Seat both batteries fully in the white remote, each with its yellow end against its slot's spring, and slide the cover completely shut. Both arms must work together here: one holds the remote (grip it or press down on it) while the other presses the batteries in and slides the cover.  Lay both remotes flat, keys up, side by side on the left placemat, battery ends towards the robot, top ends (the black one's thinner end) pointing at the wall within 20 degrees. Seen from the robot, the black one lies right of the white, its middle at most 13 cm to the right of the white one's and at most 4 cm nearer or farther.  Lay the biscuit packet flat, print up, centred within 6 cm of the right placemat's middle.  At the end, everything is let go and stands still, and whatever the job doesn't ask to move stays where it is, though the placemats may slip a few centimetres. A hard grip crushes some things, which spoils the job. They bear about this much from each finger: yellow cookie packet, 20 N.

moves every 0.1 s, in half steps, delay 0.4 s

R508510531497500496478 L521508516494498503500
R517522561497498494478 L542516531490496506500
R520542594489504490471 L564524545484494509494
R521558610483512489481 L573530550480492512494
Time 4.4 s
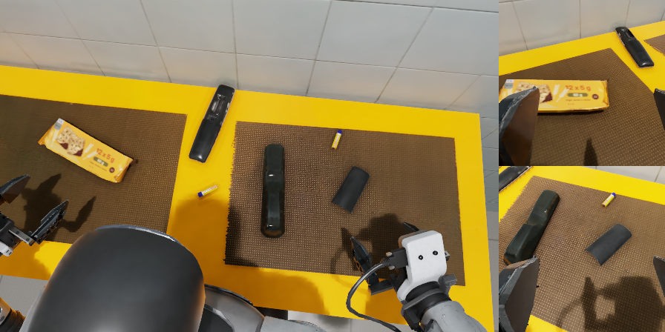C574 R550649265475557578596504528080e544645201 L417651285549528582586497449080e422659218

R512574619475524491476 L588536560476492515493e452482536
R506584616469532495484 L597540565475492516500e433472567
R496592611462542498490 L616548559472496510495
R490602605457550500500 L621554553474496507500
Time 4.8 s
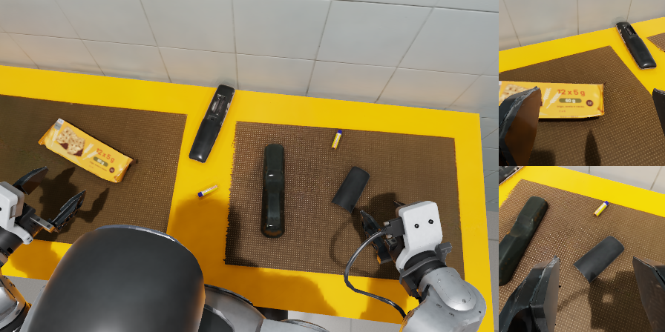C574 R552652278477558578596501528046e548645210 L424654290546535581588496452076e421660221

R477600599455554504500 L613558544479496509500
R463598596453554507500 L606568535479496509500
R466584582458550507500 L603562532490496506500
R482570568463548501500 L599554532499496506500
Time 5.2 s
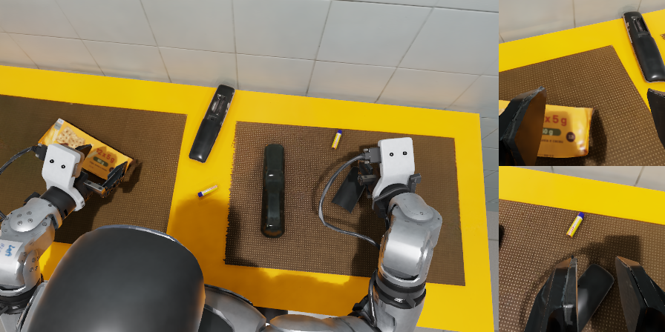C574 R554665301496570571600500506025e549647235 L440659304536547580591498459070e416659234

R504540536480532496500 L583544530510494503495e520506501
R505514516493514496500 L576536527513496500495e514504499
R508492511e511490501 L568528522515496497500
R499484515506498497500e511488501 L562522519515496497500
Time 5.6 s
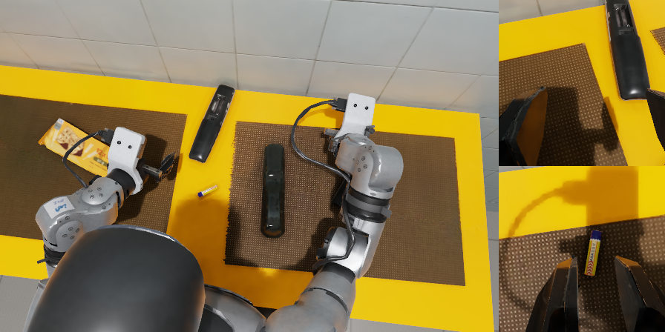C574 R546681319509586550597504475025e538646257 L459670310533557576593497462069e427664248

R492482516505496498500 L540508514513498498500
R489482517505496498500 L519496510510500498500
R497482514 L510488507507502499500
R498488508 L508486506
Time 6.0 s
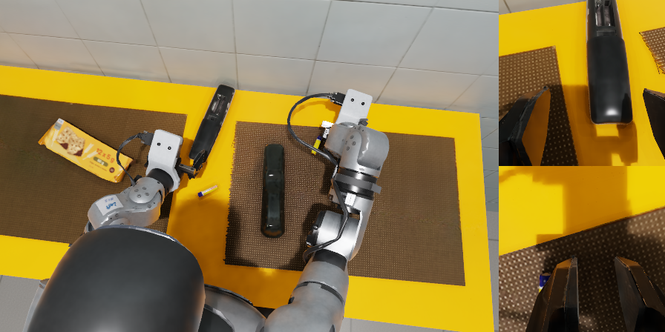C574 R548687320516590540593499464025e535643263 L472679314530553579594498466065e430665247

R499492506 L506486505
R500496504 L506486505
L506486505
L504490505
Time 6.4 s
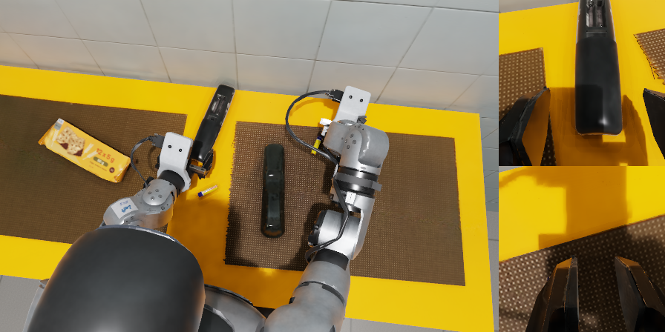C574 R547685321516589542594500465025e535642263 L473680314529552580594499467065e432666246

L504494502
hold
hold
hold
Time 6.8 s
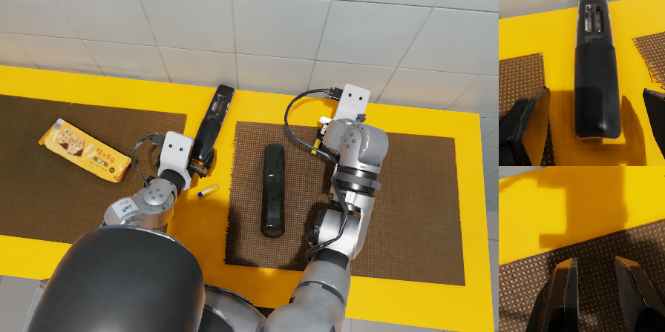C574 R547685322516589543594499466025e535642263 L474679315529550581594500466065e432666247

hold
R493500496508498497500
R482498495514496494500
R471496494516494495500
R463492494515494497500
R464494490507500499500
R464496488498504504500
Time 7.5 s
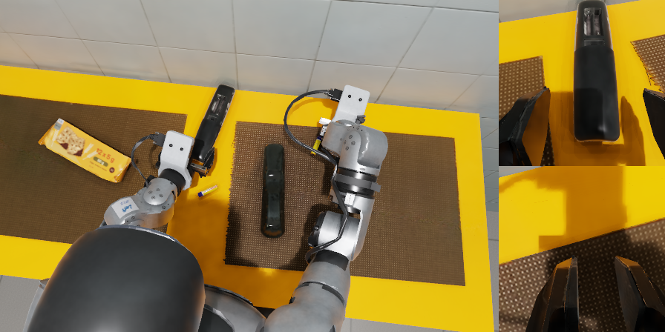C574 R546685321517587545594499466025e534644261 L474678315529550581594500466065e432666247

R471500487487508507500e482498513
R475502487482510509500e485488519
R482504491486506506500
R490506493491502504500
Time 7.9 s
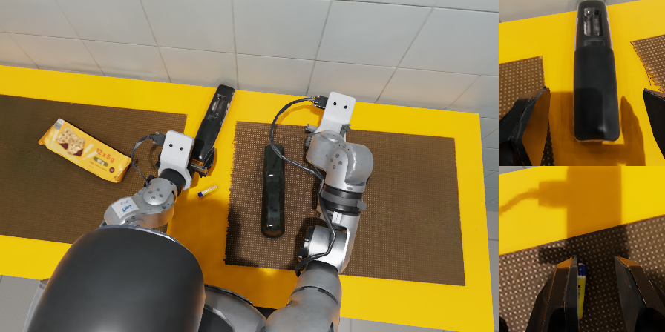C574 R540684320518585550595499468025e531649258 L474678315529550581594500466065e432666247

R497506494
R495504497
R496504498
R496502498
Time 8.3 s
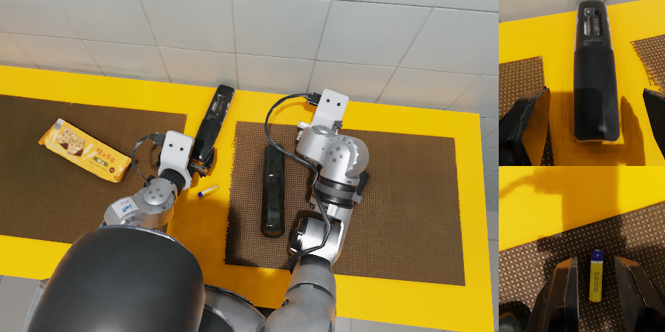C574 R537684319518588544593499464025e528648261 L474678315529550581594500466065e432666247

hold
hold
hold
hold
hold
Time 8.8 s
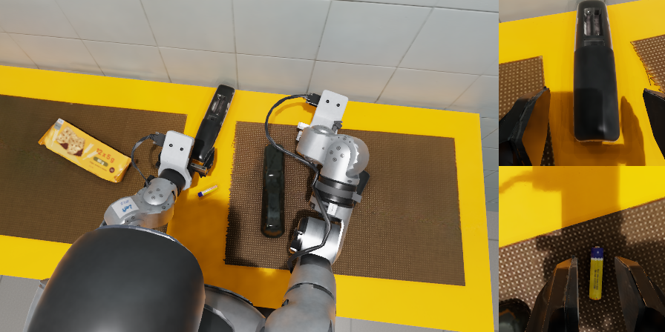C574 R536684319517589542593499464025e528648261 L474678315529550581594500466065e432666247

R503510495500506500500 L504508505
R503518490502510501500 L506518510
R505522491503510499500 L504522509
R508520497501506498500 L502522505
R506516501 L501528503
R503518499 L498538499
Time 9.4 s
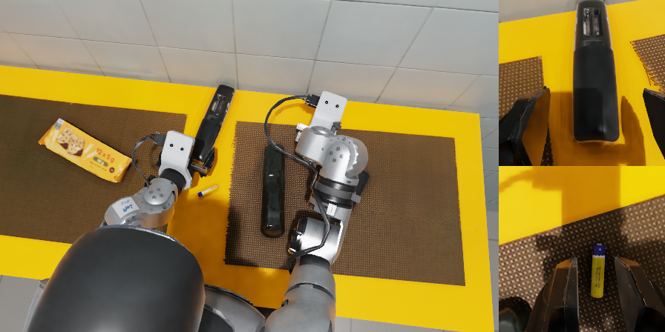C574 R536685318516589542593500463025e528649261 L474679315529550581594500466065e432666247

R505512498e515500492 L498534499
R506510497e515500492 L497524501
R504506497501502498475 L497514501
R496504498500500500475 L496510498
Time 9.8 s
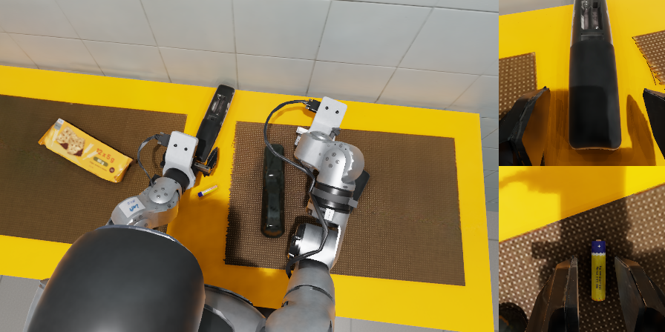C574 R536688318517589542592501460025e528651259 L475683316530550581594499466065e432666247

R503502499500500500489 L496506498500500500460
R500502500498500499491 L496504498500500500460
R501502498498500499491 L496504500499500502460
R503502499500500500491 L494504499499500502460
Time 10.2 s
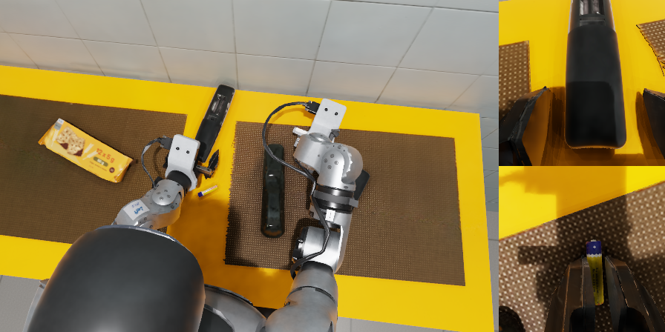C574 R536689317518589542592500460010e529651258 L476687316530550581594499466065e432666246

L496504498499500502460
L496504498499500502460
L496504498
L498504499
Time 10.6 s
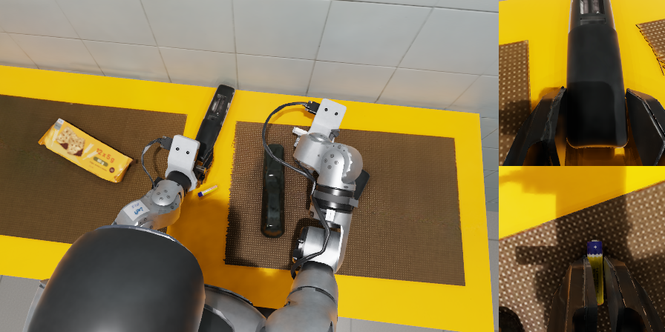C574 R536690317518589542592500460009e530651258 L476687316530549582594499466040e432666246

L498504499
L498504499
L498504499
L498504499
L498504499
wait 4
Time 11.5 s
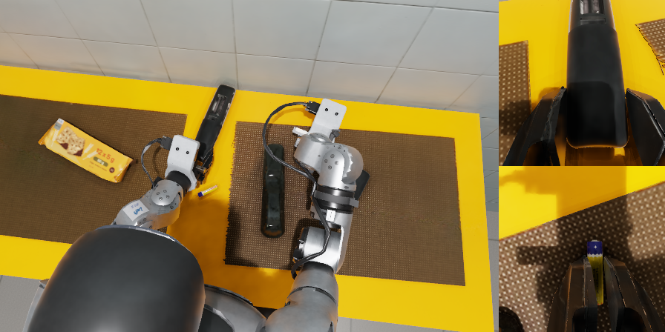C574 R536690317518589542592501460009e530651258 L476687316531549581594499465040e431666245

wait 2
R500492500 L497496494
R500484500 L496492491
R497482492498484499491 L487482486498510499490
R489482490502468501491 L481472488499520497490
R485484481504448502491 L474462489500538496490
R480488474502436501491 L472454492502552492490
R475490471501430503491e579464465 L468452497504564488490
R468494470500426504491e579450465 L470450500504568484490
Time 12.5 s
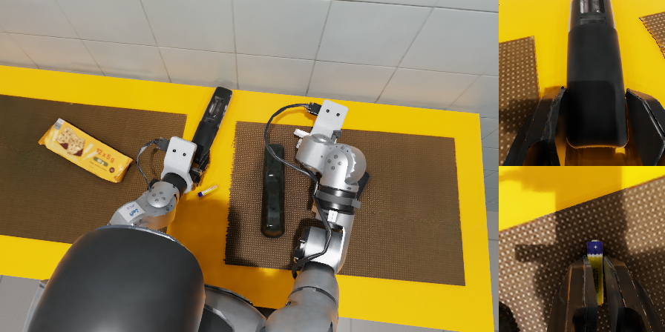C574 R537689316517589541593499464009e531650257 L473686315531551580593502463040e428665245

R466502471499432506491 L469450508506568485490
R464508474501436507491 L468450513507566486490
R481510485503456504491 L469454515510558489490
R489508494504472502491 L472460515510550489490
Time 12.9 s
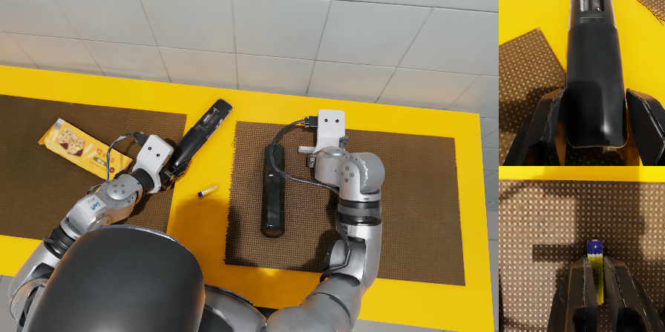C574 R538687310503589545600498499009e542647252 L464685312553556563576501435040e414656247

R494504503504488502491 L485470510508530493490
R502500505 L494474511510514494490
R502500505502500501515 L503474511512504495490
R502500505502502501515 L506472514512502495490
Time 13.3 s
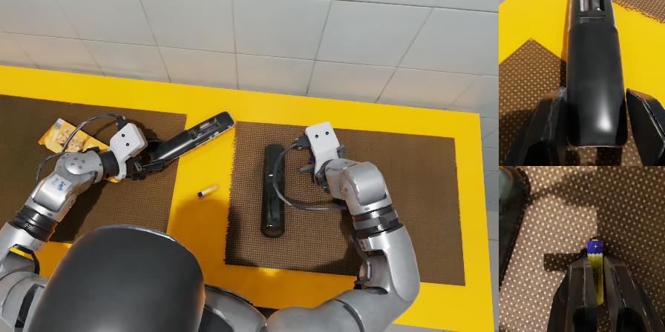C574 R533689305485590541595501532009e551640247 L458681312576553538547496412040e407647251

R502500505502502501512 L504472514509502496490
R508500506 L504472514510502494490
R511500506503506499500 L505476512509502496490
R511500506503506499500 L504482509506500497490
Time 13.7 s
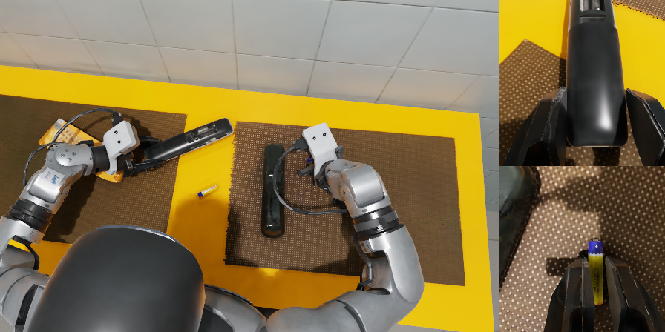C574 R532690304482589541593502537016e552639247 L456681311579553531539495408040e407646253

R511500506501506498500 L502490505
R511500506 L501494503
R511500506
R509478505
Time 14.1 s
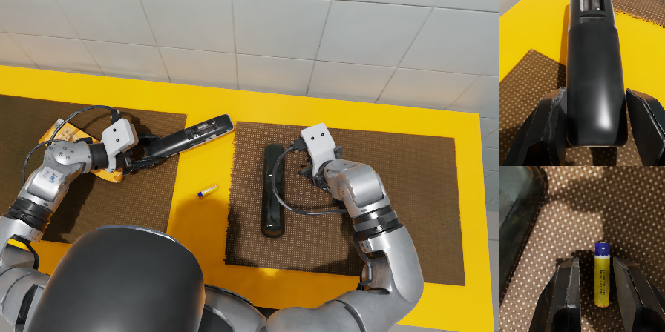C574 R532690304481589541592503538022e552639247 L457679313580551532538498407040e407646253

R509456505
R481444492502482496500
R448436491505458496500
R416444476502430492500
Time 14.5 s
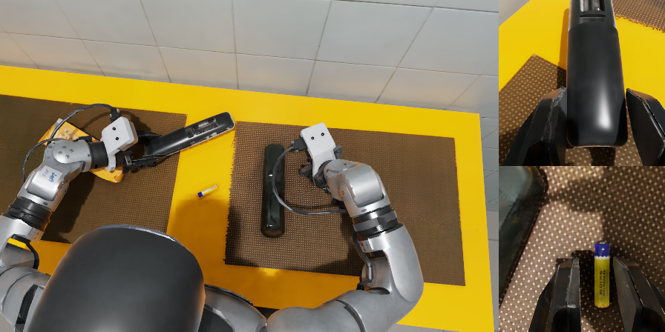C574 R532689305481589541593502538023e552638247 L457678313580550532538498407040e407646253

R394452465497414489500
R389464462497406485500
R386476463496404482500
R387496465496404482500
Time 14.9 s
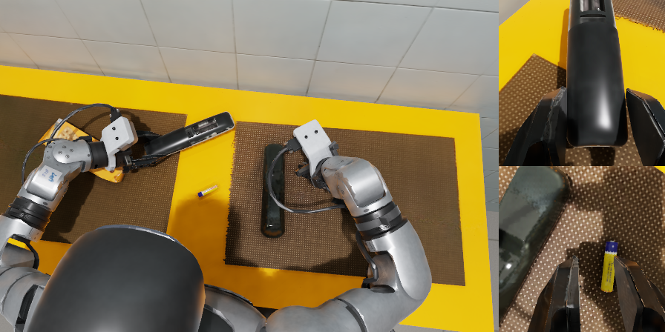C574 R527682302478590537585499552023e553634249 L457678313580550532538498408040e407646253

R385506469494406481500
R388522477495408479500
R391534483498410478500
R410540495499424481500
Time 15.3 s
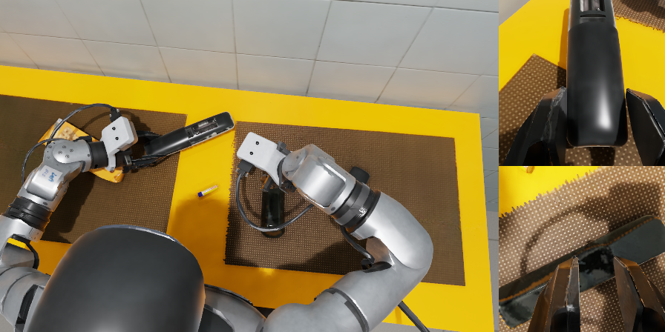C574 R506676295469593518541496591023e549626259 L457678313580550532538498408040e407646253

R421538504499436484500
R456520515502466492500
R483502520505488498500
R496490520506500501500
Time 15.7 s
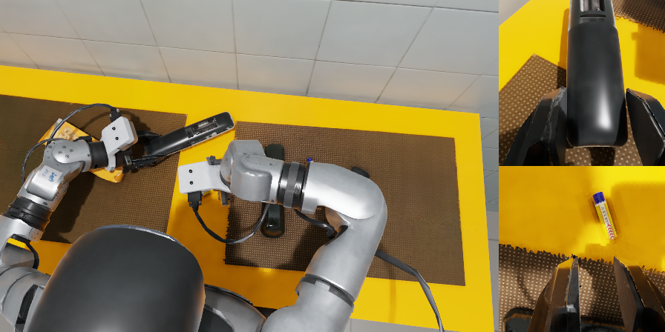C574 R485680288475597495482500598023e534622271 L457678313580550532538498408040e407646253

R492488519505502503500
R491488518505502503500
R489486517506502505500
R491488513504502505500
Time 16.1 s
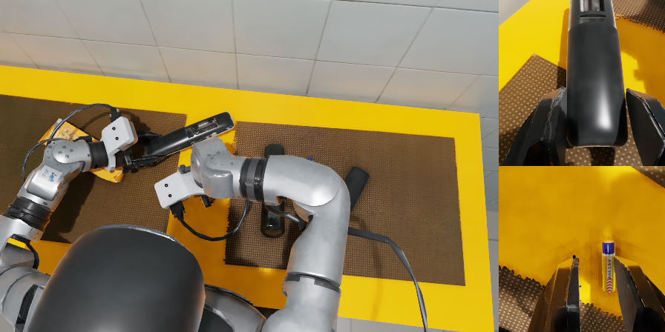C574 R478685287483598488460504592023e523623275 L457678313580550532538498408040e407646253

R493490510
R497494505
R498498504
hold
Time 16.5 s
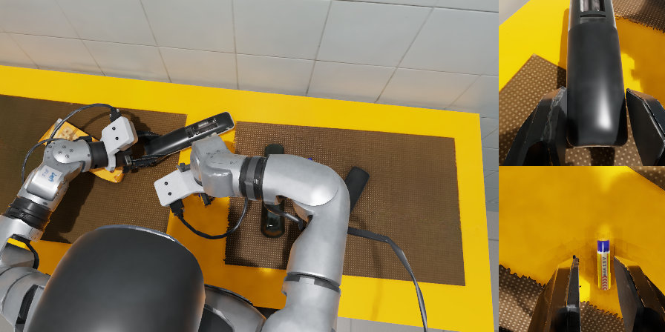C574 R478685288482598490461503592023e523623275 L457678313580550532538498408040e407646253

hold
hold
hold
R503510504500492500500
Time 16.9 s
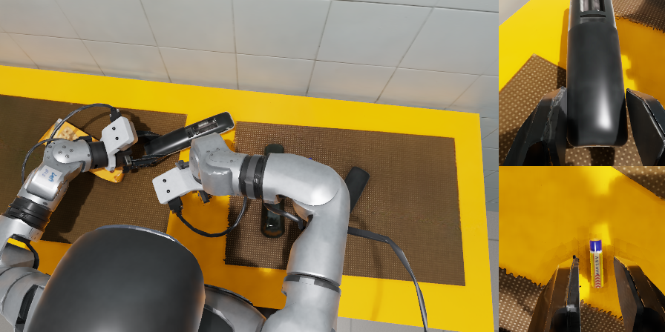C574 R477684289482598491461502592023e523622275 L457678313580550532538498408040e407646253

R507518508500486500500
R508528506501488498500
R506530501499494497500
R504524497
R505520498
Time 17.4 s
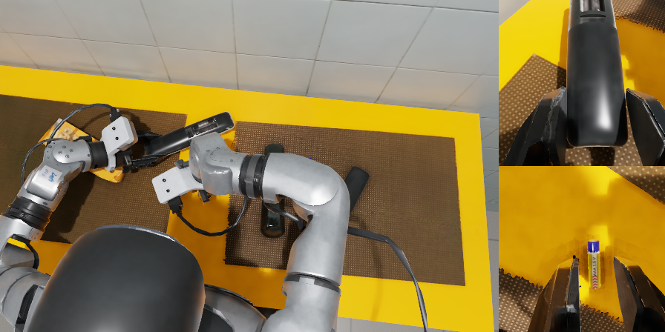C574 R477685290481598491458501591023e523623275 L457678313580550532538498408040e407646253

R505514498
R504510497
R504508497500500500476
R504508497498500499476
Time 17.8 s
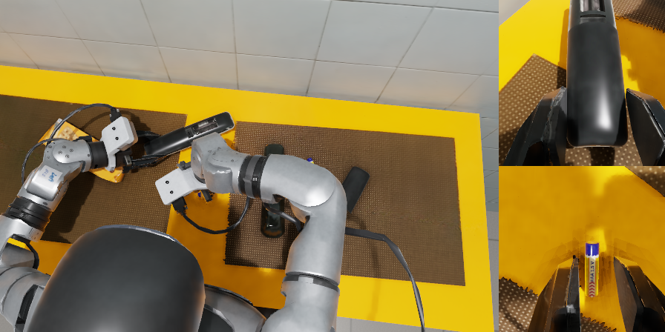C574 R477688290482598490455501589023e522624275 L457678313580550532538498408040e407646253

R504506497498500499490
R504506497499500497491
R505506496499500497491
R504504497498500499491
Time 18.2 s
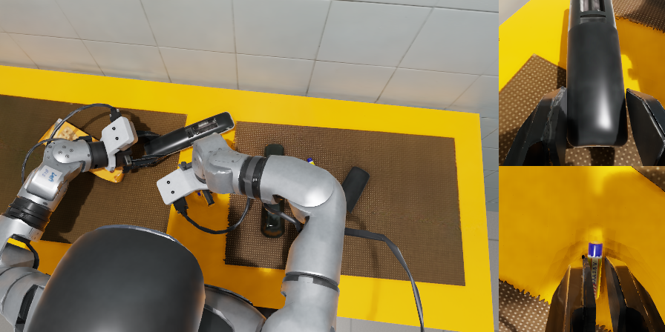C574 R477689290482598490455501589010e522625275 L457678313580550532538498408040e407646253

R504504497
R504504497
R504504497
R504504497
R504504497
R504504497
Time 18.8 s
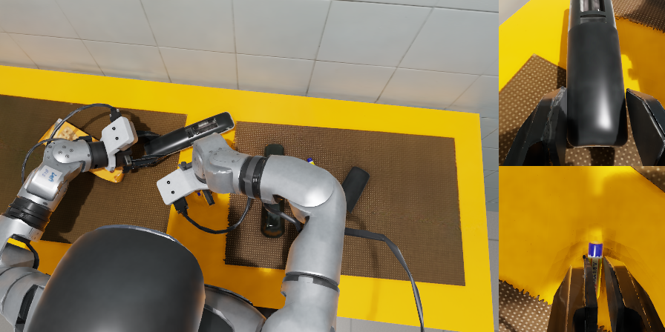C574 R477689290482598490455501589009e522625275 L457678313580550532538498408040e407646253

R504504497
R502504496
R504504497
R504504497
R502504496
R504504497
R504504497
R504496497
R504488497
R505470494496504507491
R504450488493506517491
R499424481489506530491 L501494464
R498410478485506537491 L499488429
R494410477484506539491 L503492386
R491416475487504538491 L509494371505502496490
